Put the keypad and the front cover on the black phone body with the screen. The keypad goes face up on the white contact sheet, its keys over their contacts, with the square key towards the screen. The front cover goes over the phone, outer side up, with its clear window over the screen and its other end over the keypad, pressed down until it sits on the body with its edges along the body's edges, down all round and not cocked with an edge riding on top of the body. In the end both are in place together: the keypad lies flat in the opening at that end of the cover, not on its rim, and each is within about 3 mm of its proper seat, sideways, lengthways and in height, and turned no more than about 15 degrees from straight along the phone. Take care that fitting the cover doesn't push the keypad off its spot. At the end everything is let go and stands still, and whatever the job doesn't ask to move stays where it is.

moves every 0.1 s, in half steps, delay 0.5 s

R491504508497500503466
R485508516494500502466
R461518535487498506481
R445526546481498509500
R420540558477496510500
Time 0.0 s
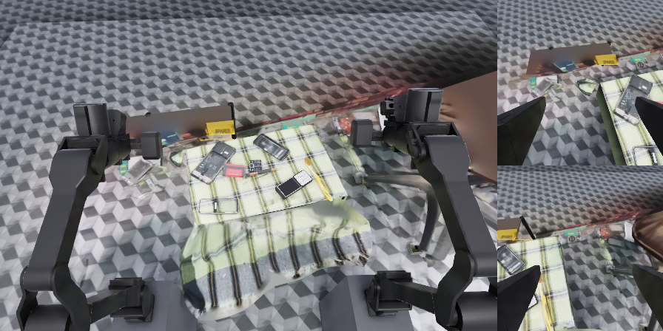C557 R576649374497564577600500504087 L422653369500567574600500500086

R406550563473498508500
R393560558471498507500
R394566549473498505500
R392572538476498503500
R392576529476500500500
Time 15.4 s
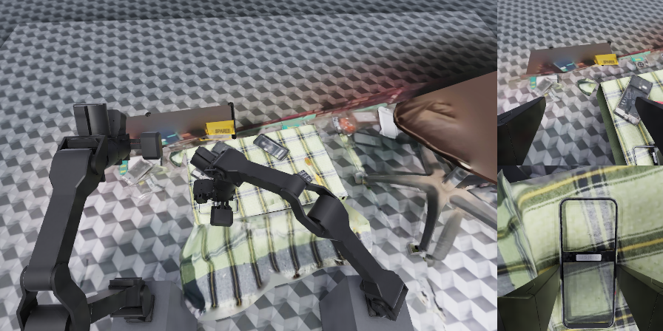C557 R470715351480598498498502600049 L422653369500567574600500500086

R500494500
R500488500
R499470501
R499454501
R514450509499518499500
R527452516496536496500
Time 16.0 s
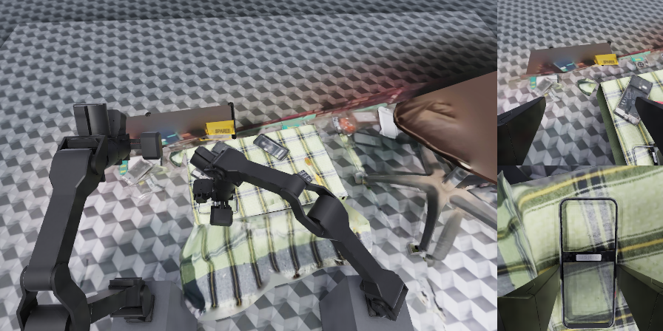C557 R470715351480598498498502600049 L422653369500567574600500500086

R541466525495556494500
R549482528493566493500
R558498529492574494500
R561502529492580494500
R563504529495582494500
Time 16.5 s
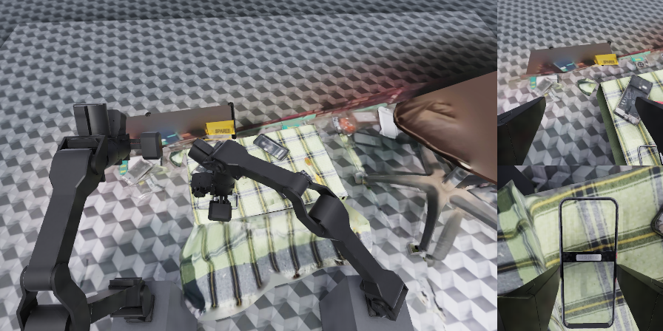C557 R471706352481598498505503600049 L422653369500567574600500500086

R564504526496582493500
R567504524498582494500
R565504522498582494500
R567504521499582496500
R567502518502582496500
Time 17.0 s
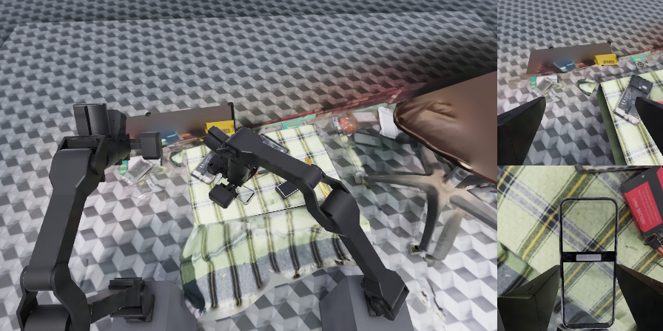C557 R484703359488599503562505578049 L422653369500567574600500500086

R569502514504584496500
R569502514504584496500
R569502508506582498500
R569502508507582496500
R563502505510576496500
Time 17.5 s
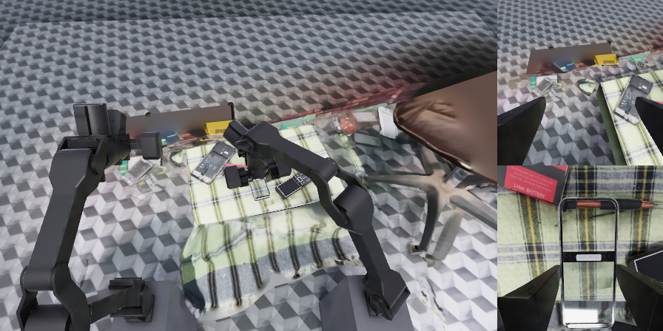C557 R501704365499600507598500518049 L422653369500567574600500500086

R559504503509570498500
R548502500507554499500
R538500501507544499500
R523500501506528498500
R516500499503520497500
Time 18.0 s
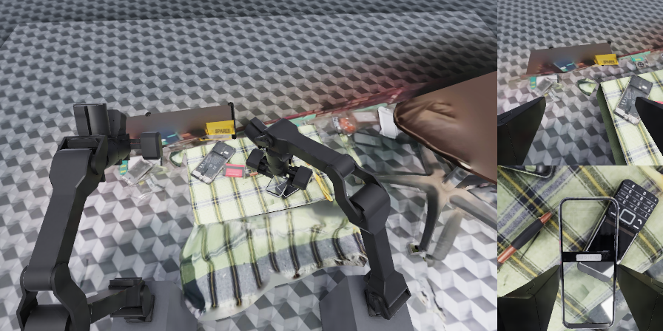C557 R519704368510599510585497448049 L422653369500567574600500500086

R506500500501508499500
hold
hold
hold
hold
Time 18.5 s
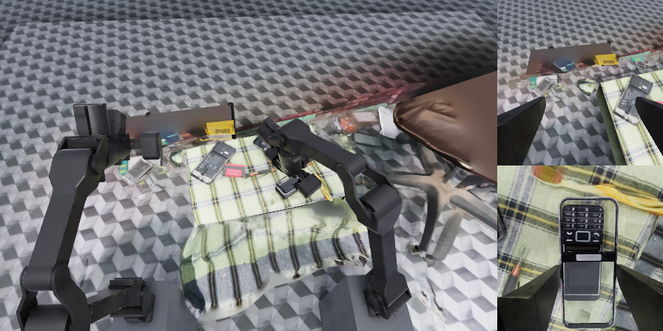C557 R528704368517598511559499419049 L422653369500567574600500500086

R500502500
R500508503
R497516505
R497524508501500501500
R497524505
R498524504
R499516501
R500512500
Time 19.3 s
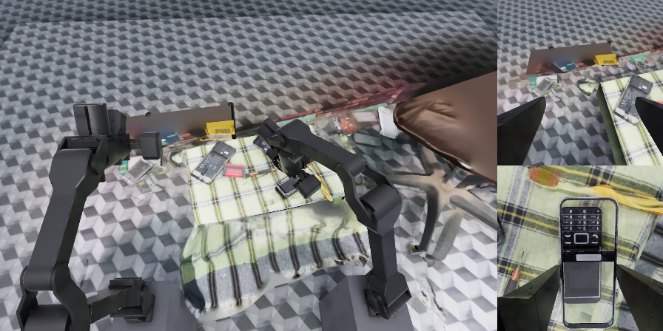C557 R528705368517598511557499418049 L422653369500567574600500500086

R501504501
hold
hold
hold
hold
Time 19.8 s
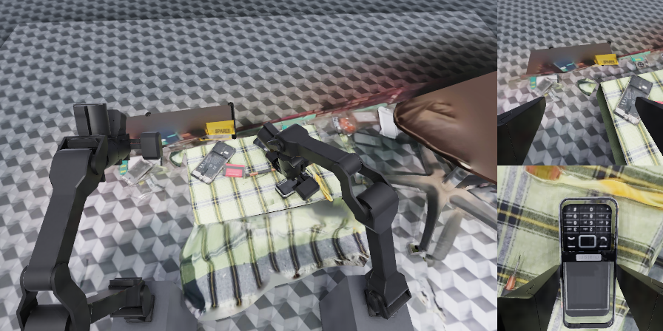C557 R528710369517598512557500418049 L422653369500567574600500500086

R499504496506500500500
R500506494511500501500
R498506494511498501500
R499502499506500500500
R500504500503500500500
hold
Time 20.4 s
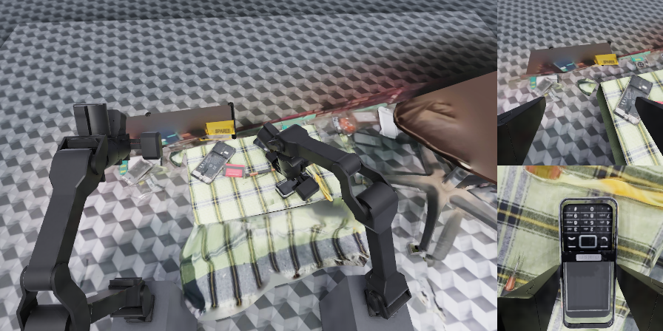C557 R528711369517598512557501418049 L422653369500567574600500500086

R501504501
R501500504
R501500504
R500500506
R500502503
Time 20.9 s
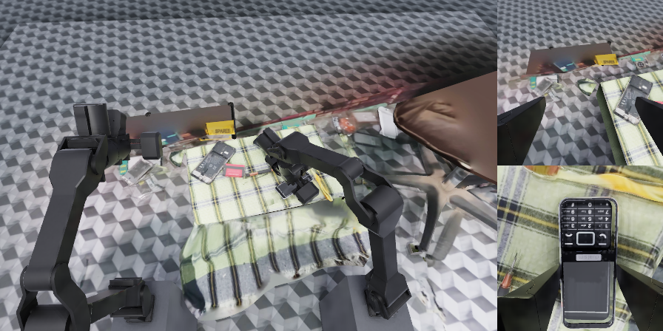C557 R528712368517597518558506418049 L422653369500567574600500500086

R500502503494500500500
R500504500492500500500
R497508500492500500500
R500508497493500498500
R499508501
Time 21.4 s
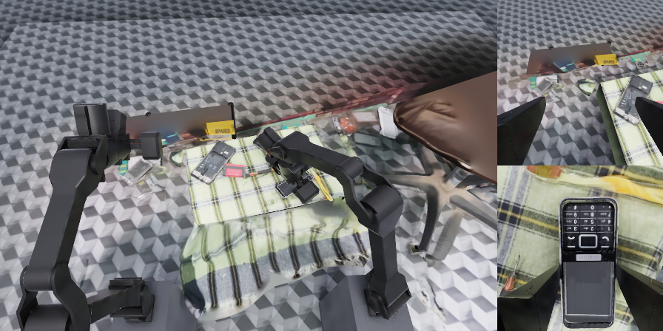C557 R528712369516597519557506418049 L422653369500567574600500500086

R499508499
R500506500
R500504500
R501504499
R499504499
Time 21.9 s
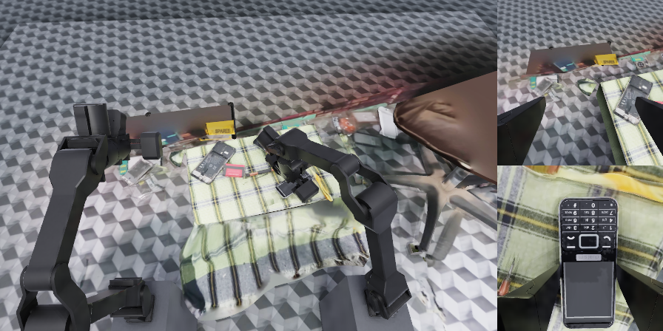C557 R528713369517598513557501418049 L422653369500567574600500500086

hold
R501504499
R501504499
hold
hold
R500504497
hold
hold
hold
R500504500500500500514
R501504499499500499512
R500504500499500499507
R500496500
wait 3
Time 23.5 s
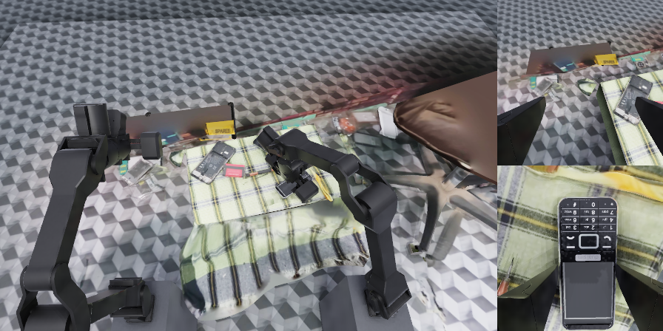C557 R528714369517598513557501418059 L422653369500567574600500500086

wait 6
R500494500
R500488503
R497472500
R497460500
R496450498
R495446494
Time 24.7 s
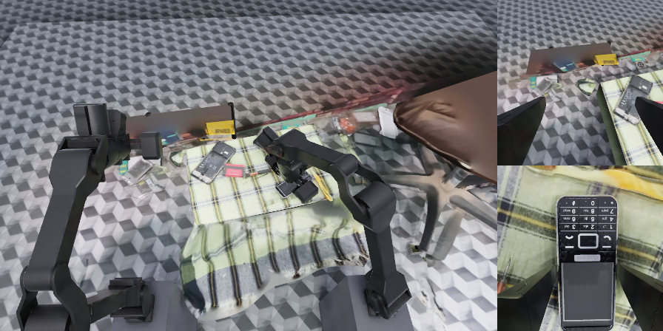C557 R528714369518598513557500418059 L422653369500567574600500500086

R493454495
R495462494
R497476497
R497484497
R499494499
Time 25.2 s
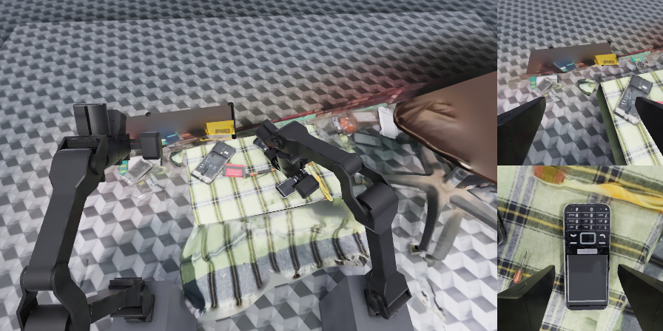C557 R527706369518598513558500418059 L422653369500567574600500500086

hold
hold
hold
hold
hold
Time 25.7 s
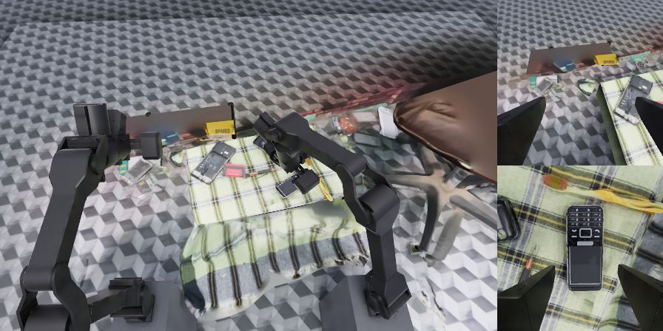C557 R526698368518598513558500418059 L422653369500567574600500500086

hold
hold
hold
hold
hold
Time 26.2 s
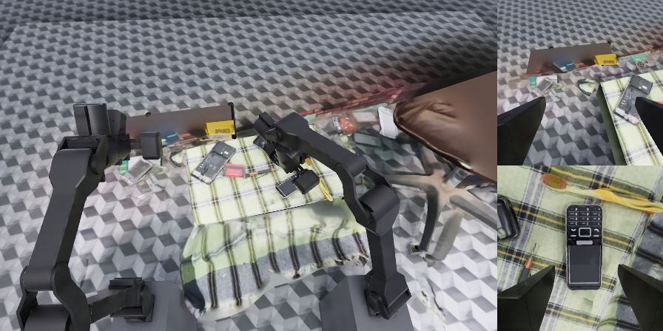C557 R526698368518598513558500418059 L422653369500567574600500500086

hold
hold
hold
hold
hold
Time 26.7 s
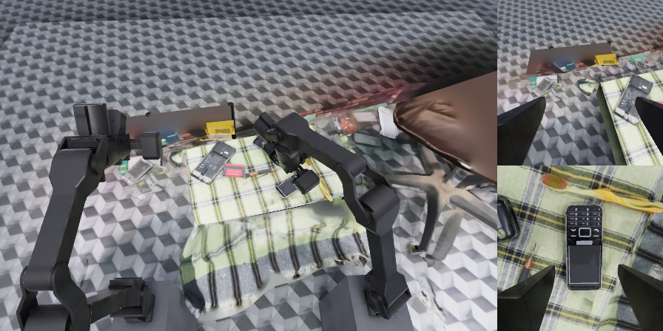C557 R526698368518598513558500418059 L422653369500567574600500500086

done
